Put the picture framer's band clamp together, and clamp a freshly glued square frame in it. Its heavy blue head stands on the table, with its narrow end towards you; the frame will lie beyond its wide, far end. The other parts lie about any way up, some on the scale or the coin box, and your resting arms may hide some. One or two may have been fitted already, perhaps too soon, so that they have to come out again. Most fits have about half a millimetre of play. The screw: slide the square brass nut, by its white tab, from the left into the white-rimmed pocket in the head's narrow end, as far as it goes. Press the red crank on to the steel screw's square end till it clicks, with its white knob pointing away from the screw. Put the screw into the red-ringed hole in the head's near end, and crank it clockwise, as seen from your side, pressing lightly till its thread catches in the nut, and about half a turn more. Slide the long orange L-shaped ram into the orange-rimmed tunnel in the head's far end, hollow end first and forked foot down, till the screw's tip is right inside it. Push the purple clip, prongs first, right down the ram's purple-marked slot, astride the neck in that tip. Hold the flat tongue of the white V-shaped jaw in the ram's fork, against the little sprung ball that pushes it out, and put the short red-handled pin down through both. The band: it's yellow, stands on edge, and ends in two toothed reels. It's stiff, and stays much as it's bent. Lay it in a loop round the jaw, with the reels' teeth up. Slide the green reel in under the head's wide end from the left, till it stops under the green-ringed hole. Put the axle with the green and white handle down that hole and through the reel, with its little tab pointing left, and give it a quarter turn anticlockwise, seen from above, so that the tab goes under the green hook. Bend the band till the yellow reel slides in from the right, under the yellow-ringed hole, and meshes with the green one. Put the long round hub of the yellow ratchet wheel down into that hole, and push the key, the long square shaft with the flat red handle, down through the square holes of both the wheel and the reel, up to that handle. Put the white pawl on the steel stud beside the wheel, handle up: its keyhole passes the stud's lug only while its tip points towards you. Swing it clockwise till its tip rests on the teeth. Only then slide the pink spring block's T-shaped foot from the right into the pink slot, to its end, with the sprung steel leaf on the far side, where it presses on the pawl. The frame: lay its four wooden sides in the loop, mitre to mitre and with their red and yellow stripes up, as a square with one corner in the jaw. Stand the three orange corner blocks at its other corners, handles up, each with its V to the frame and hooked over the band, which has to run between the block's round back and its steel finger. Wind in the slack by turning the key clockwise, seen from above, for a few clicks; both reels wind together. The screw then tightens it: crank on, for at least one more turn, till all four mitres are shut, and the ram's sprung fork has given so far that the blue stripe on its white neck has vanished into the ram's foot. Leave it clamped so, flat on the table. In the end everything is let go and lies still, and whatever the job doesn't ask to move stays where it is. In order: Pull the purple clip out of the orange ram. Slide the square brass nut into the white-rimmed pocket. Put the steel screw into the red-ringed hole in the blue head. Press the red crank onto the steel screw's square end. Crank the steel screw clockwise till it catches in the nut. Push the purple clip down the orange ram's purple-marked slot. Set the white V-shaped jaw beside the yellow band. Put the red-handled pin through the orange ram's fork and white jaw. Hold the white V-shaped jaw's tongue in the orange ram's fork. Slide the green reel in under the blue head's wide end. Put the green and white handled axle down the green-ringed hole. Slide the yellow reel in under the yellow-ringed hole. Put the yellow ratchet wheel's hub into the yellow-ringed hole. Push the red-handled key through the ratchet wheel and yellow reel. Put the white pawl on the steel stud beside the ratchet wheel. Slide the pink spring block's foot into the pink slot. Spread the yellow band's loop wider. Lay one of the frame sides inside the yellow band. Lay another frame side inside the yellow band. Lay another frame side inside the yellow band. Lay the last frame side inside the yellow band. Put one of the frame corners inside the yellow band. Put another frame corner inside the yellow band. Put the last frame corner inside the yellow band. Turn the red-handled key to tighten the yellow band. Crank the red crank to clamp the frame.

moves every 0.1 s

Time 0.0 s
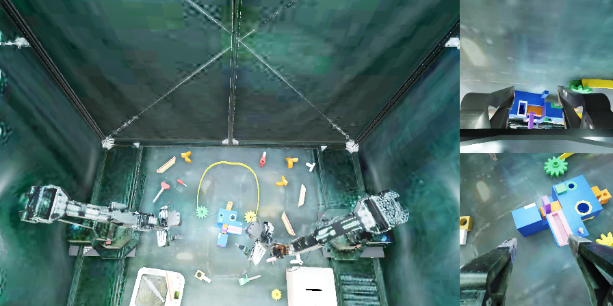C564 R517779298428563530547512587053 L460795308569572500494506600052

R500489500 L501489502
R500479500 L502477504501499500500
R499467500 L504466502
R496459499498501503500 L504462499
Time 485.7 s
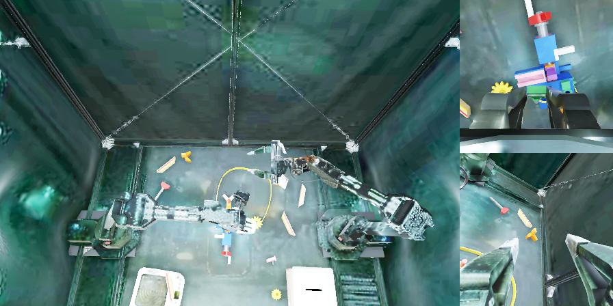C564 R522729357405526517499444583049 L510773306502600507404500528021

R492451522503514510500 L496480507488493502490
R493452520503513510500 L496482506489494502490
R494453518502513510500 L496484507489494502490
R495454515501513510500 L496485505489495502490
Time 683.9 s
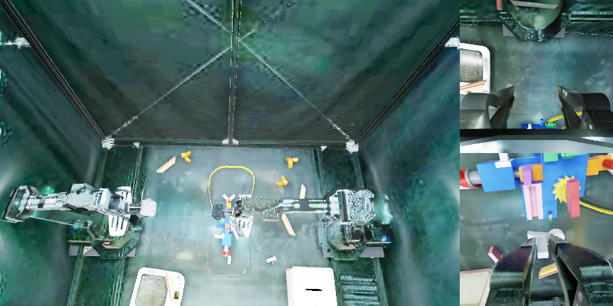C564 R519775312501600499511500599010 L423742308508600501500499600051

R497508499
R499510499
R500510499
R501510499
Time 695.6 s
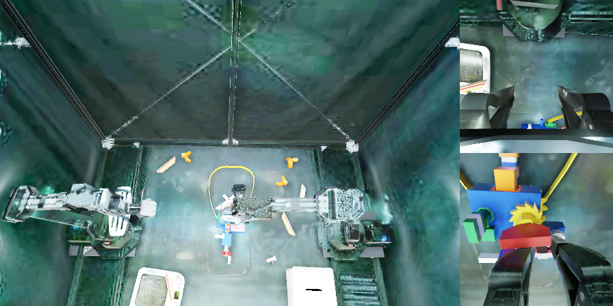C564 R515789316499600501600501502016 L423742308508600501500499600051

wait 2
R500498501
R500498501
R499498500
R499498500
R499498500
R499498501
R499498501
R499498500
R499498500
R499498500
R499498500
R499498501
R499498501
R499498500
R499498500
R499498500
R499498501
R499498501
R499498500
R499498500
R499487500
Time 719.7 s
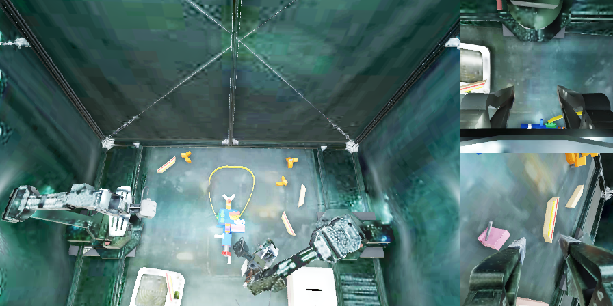C564 R544786294534562570548424544034 L423742308508600501500499600051

R500495501485490491500
R500496501485490492500
R500496501485490492500
R500496501485489493500
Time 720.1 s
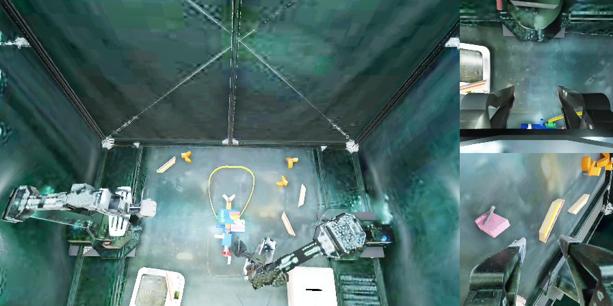C564 R544786294534569564532427561034 L423742308508600501500499600051

R499497501485489493500
R498496500490494497500
R498496500496498500500
R498496500
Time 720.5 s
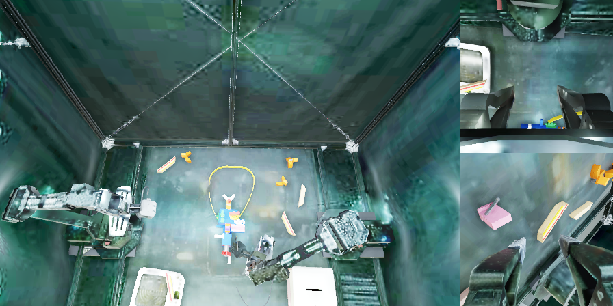C564 R544786295534573559520433571034 L423742308508600501500499600051

R498496500
R497496500
R497496500
R497496500
R498497499
R498497499
R498497500
R498497500
R498497500
R498497500
R498498500494496498500
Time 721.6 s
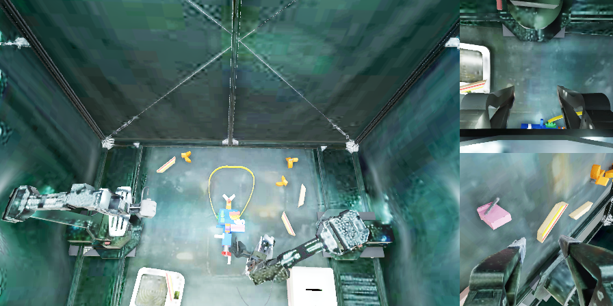C564 R544786295533574559519434572034 L423742308508600501500499600051

R499498500489491495500
R500498500486488494500
R500499500486487494500
R499499500486487495500
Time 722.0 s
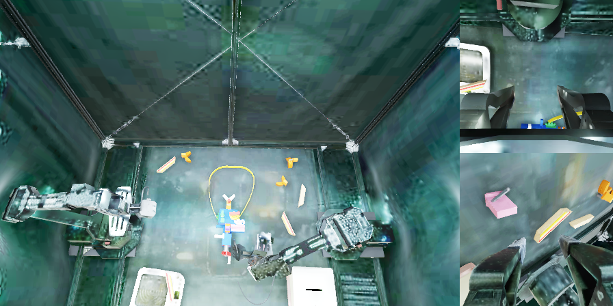C564 R545786295531579552501445584034 L423742308508600501500499600051

R498499499485487495500
R499499499485487495505
R499499499486486496505
R498500499486486497500
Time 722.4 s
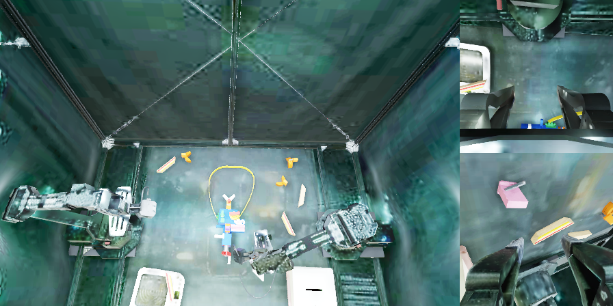C564 R545786294529585544480461590038 L423742308508600501500499600051

R498500499486485497500
R498500498486485497500
R497499498486485498500
R497500497486485498500
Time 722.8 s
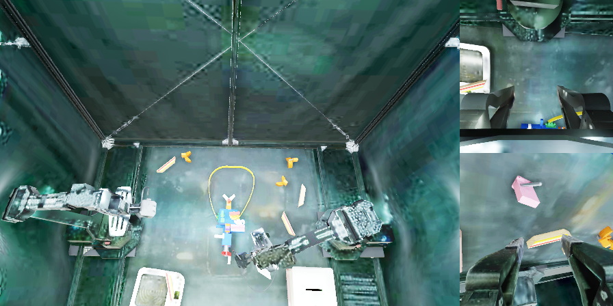C564 R545787294525590535459477589038 L423742308508600501500499600051

R497500498486484499500
R496500497487484500500
R496500497487484500500
R496499497488484501500
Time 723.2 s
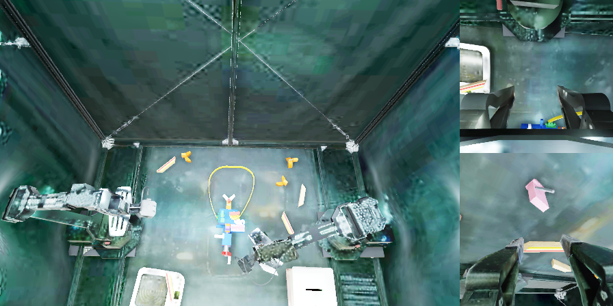C564 R544787293521594526440491580038 L423742308508600501500499600051

R496499498488484501500
R495499497488483502500
R495500497488483503500
R494500497488483503500
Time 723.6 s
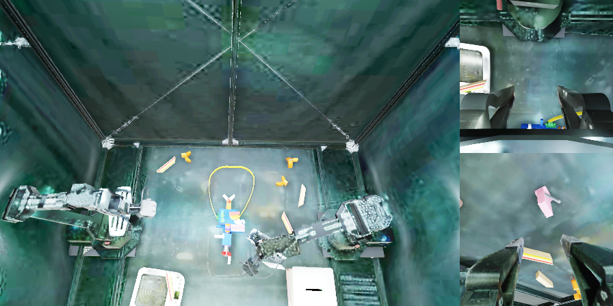C564 R543788292515597517423501564038 L423742308508600501500499600051

R494499497489483504500
R494499498490483504500
R494499497490482505500
R493499497490482505500
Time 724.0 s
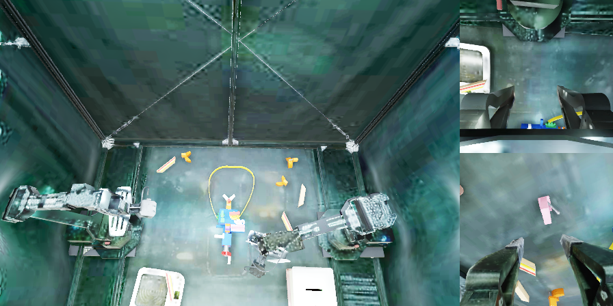C564 R542787292508599508410503543038 L423742308508600501500499600051

R493499497491483506500
R493498498492485506500
R494497498494487505500
R495498498496493504500
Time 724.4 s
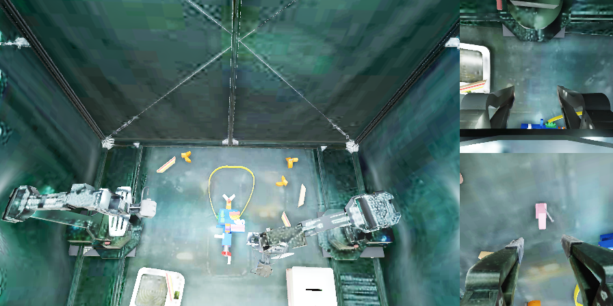C564 R540787291501600502403501524038 L423742308508600501500499600051

R497499498497498502500
R498499498
R498499499
R497499499
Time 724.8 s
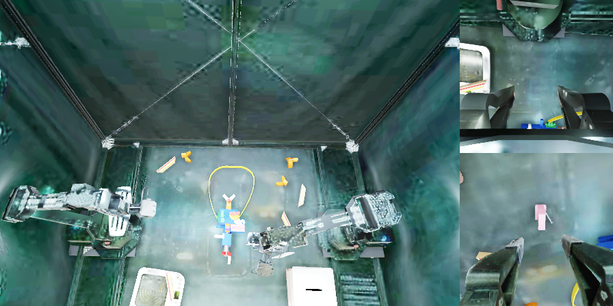C564 R540787291501600501403500523038 L423742308508600501500499600051

R497499499
R497499499
R497499499
R497499499
R497499499
R498499499
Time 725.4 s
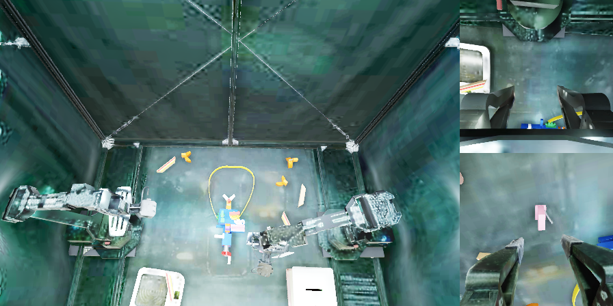C564 R540787291501600500403501524038 L423742308508600501500499600051

R498499499
hold
R498506500
R498512500
R499518501500501500500
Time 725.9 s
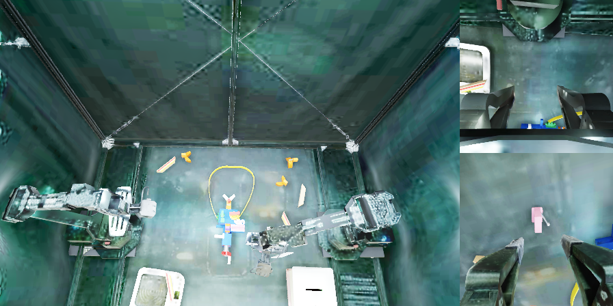C564 R539788291499600500403499524038 L423742308508600501500499600051

R502522501
R503523501501501499494
R503523501501501499494
R503517501
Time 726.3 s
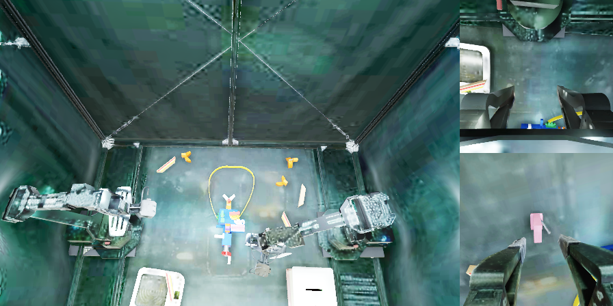C564 R538794291498600500403498524033 L423742308508600501500499600051

R503515501
R504516500
R504516501
R503512501
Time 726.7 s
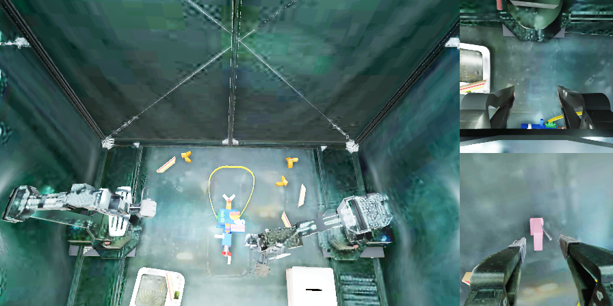C564 R538798291498600500403498524033 L423742308508600501500499600051

R504512500
R504512500
R504513500
R504513501
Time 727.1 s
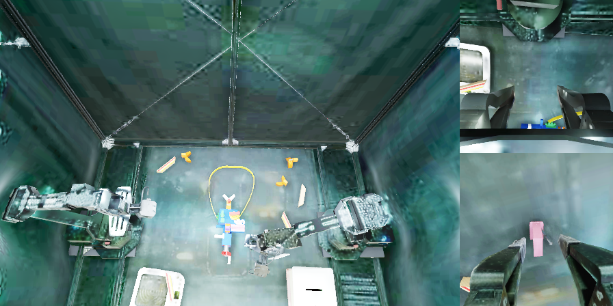C564 R538800291498600500403498524033 L423742308508600501500499600051

R504511501
R504508501
R504506500
R504505500
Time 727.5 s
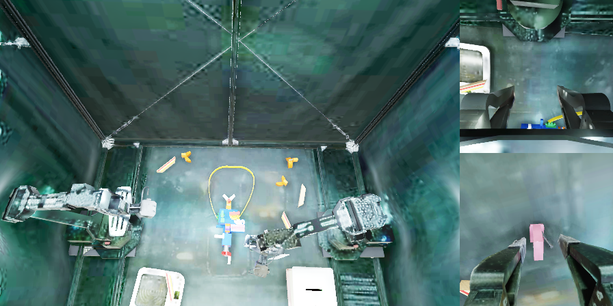C564 R538802291498600500403498524033 L423742308508600501500499600051

R504505500
R504505501
R504505501
R503504501
R503503501
R503503500
R503503500
R503503500
R503503500
R503503500
R503503500
R503503500
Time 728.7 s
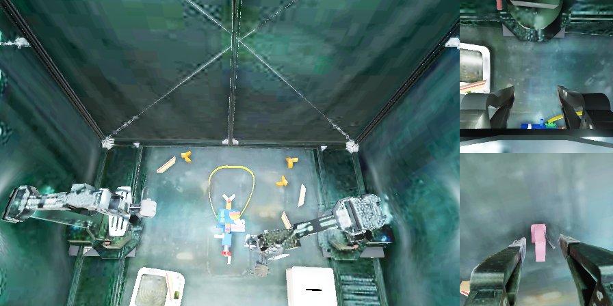C564 R539802292499600500403499525033 L423742308508600501500499600051

R502502500
hold
hold
hold
R501501500500501499467
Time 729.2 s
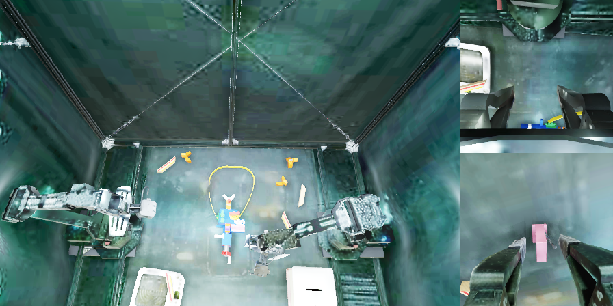C564 R539803292499600500403499525026 L423742308508600501500499600051

R500500500500501500467
R500500500500500500482
R500500500500500500492
R500500500500500500492
R500500500500500500492
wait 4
R500489500
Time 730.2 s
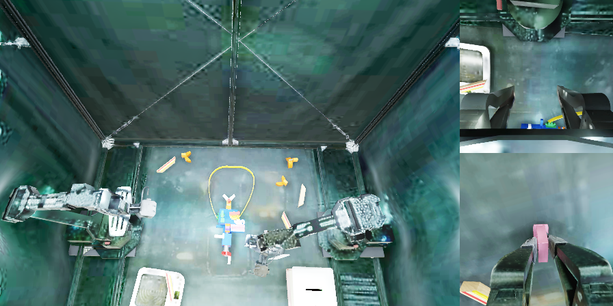C564 R539803292500600501403500526009 L423742308508600501500499600051

R500477500
R497471501499505501492
R493469502499510504492
R492475504499516504492
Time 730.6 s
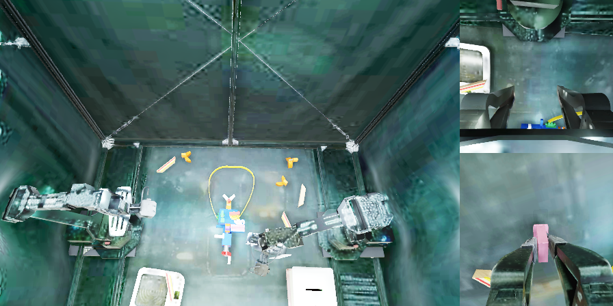C564 R540796292501600501405501533009 L423742308508600501500499600051

R492480507499519505492
R491484508499520505492
R492485508499521506492
R492486508499521506492
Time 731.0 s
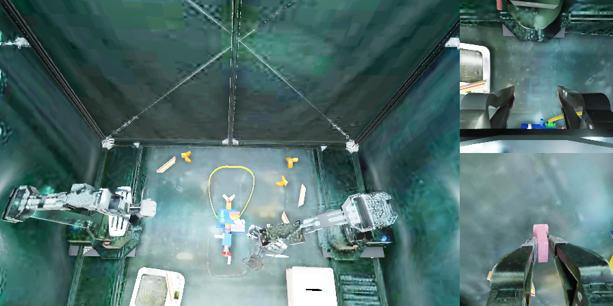C564 R539793295497600500417498555009 L423742308508600501500499600051

R492487508499521505492
R493489509499521505492
R493489509499521505492
R493489509499521506492
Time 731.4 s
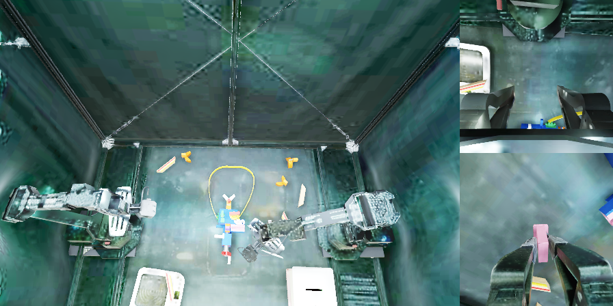C564 R538791297495600500432496573009 L423742308508600501500499600051

R494489509499521505492
R495490510499521505492
R495491510499520505492
R495491510498520505492
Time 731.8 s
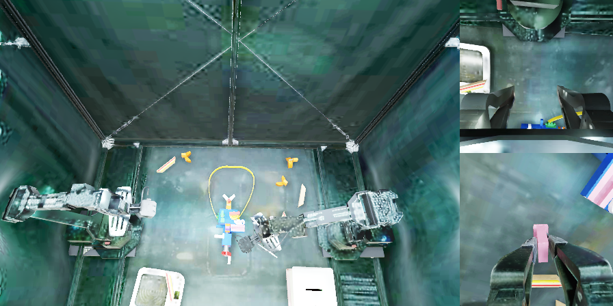C564 R537788300490600501456495590009 L423742308508600501500499600051

R496492509498521505492
R495492509498521505492
R495492510498521505492
R494493510498520505492
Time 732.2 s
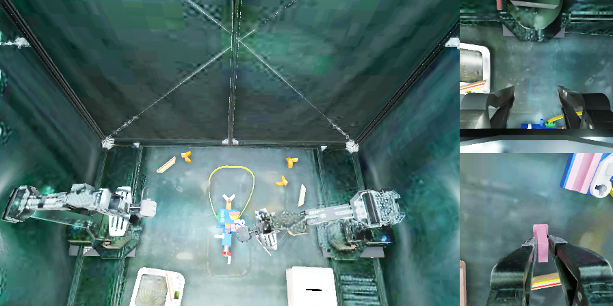C564 R536787303487599502482496598009 L423742308508600501500499600051

R494493510498521505492
R493494510498521505492
R493495510498521506492
R490498511498519506492
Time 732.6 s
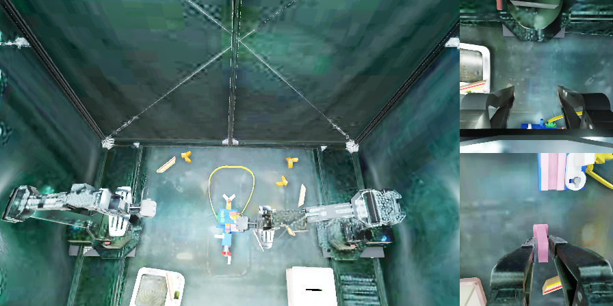C564 R535787306483599503508499600009 L423742308508600501500499600051

R488501510498518505492
R488505508498512504492
R490507505499506502492
R491506503
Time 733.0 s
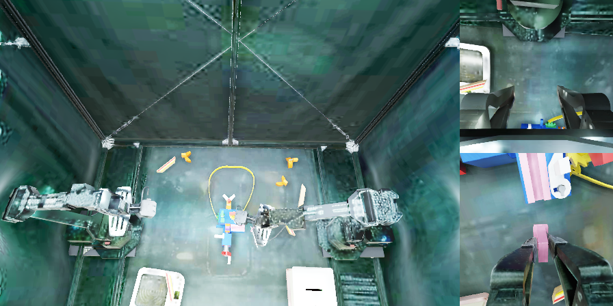C564 R532789308481598503521501598009 L423742308508600501500499600051

R491505502
R489504503500502502492
R488503503500502503492
R489502503500502503492
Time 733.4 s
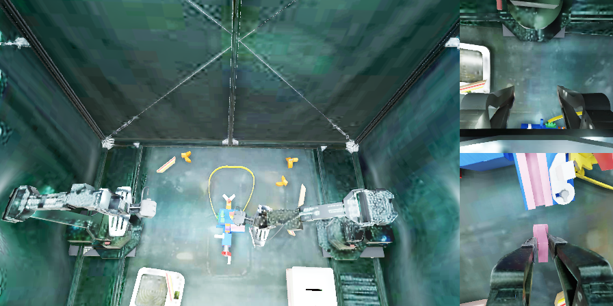C564 R531792308482598503522501598009 L423742308508600501500499600051

R490499503
R492498503
R493496503
R493496503
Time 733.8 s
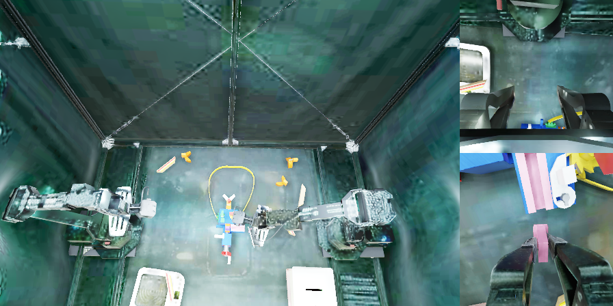C564 R530793308481598503523501597009 L423742308508600501500499600051

R493496503
R493496503
R493496503
R494496503
R493495503
R493495503
R494495503
R494495503
R494496503
R494496503
R494495503
R494495503
R494495503
R494496503
R494496503
R495496502
R495496501
R495497501
R496497501
R495497501
R495497501
R496497501
R496497501
R496497501
R496497501
R496497501
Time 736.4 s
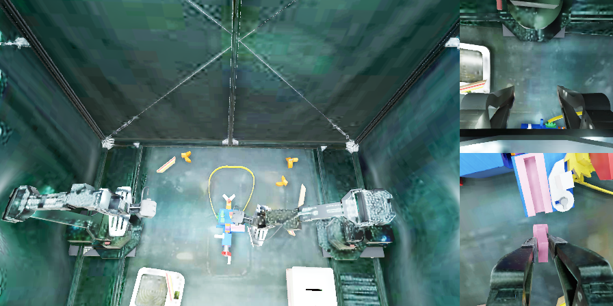C564 R530793308480598503523502597009 L423742308508600501500499600051

R497497501
R498498501
R498499501
R498499501
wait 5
R498498502501500499491
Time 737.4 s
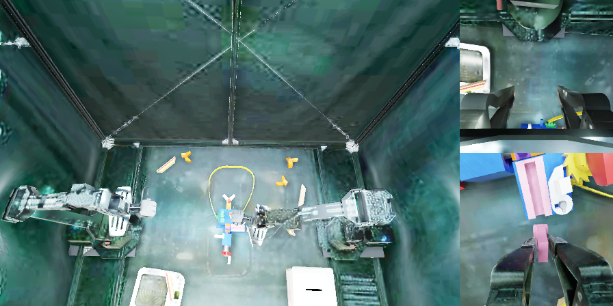C564 R529792309479598503523502597009 L423742308508600501500499600051

R497498504
R497498504
R498499503
hold
